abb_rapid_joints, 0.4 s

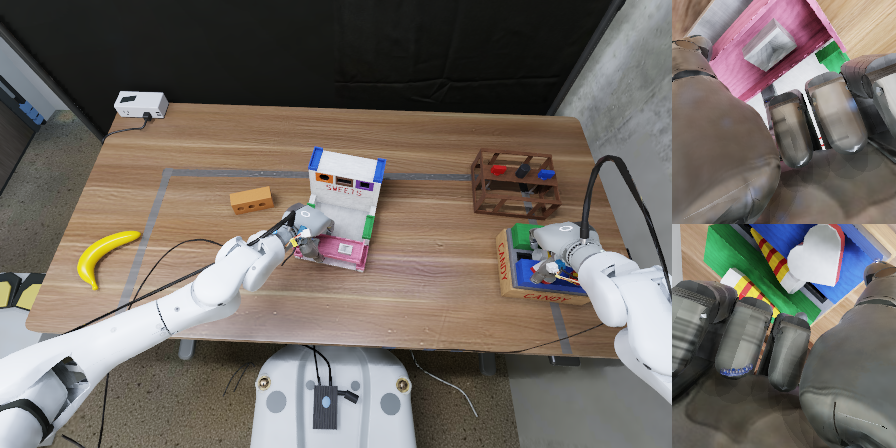R joints -95 -72 26 -128 -39 -22 48, 439 -432 138, -11 -34 -93, -96 27 2, 66, tips -71 -128 231, -69 -206 231, -28 -145 132, -7 -147 129, 13 -153 122. L joints 20 51 68 -114 37 26 -24, 516 34 44, 0 1 -100, 98 -21 0, 52, tips -72 138 220, -74 203 220, -33 152 123, -12 153 120, 8 159 113. Camera 157 1 848, 46 0 -89, 1 -100 0
T_ROB_R: MoveAbsJ [-94.5,-72.5,25.9,-127.5,-38.8,-21.8,47.5], vmax, fine, tool0;
T_ROB_R: g_MoveTo 66.4;
T_ROB_R: Set_thumb [-71.5,-127.6,231.0];
T_ROB_R: Set_index [-68.8,-206.3,231.4];
T_ROB_R: Set_middle [-28.2,-145.2,131.8];
T_ROB_R: Set_ring [-7.2,-146.8,129.1];
T_ROB_R: Set_little [12.6,-152.9,122.1];
T_ROB_L: MoveAbsJ [19.9,50.5,68.1,-114.1,36.5,25.6,-24.1], vmax, fine, tool0;
T_ROB_L: g_MoveTo 52.0;
T_ROB_L: Set_thumb [-71.6,137.8,219.6];
T_ROB_L: Set_index [-74.1,203.3,220.1];
T_ROB_L: Set_middle [-32.6,151.8,122.5];
T_ROB_L: Set_ring [-11.6,153.2,120.2];
T_ROB_L: Set_little [8.3,159.5,113.2];

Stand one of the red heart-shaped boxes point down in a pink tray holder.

T_ROB_R: MoveAbsJ [-96.2,-72.6,27.5,-129.3,-47.7,-21.4,53.7], vmax, fine, tool0;
T_ROB_R: g_MoveTo 69.2;
T_ROB_R: Set_thumb [-71.2,-128.3,231.0];
T_ROB_R: Set_index [-68.4,-205.5,231.5];
T_ROB_L: MoveAbsJ [19.9,50.2,68.1,-114.0,36.6,25.6,-23.9], vmax, fine, tool0;
T_ROB_L: g_MoveTo 37.7;
T_ROB_L: Set_thumb [-71.6,137.7,219.6];
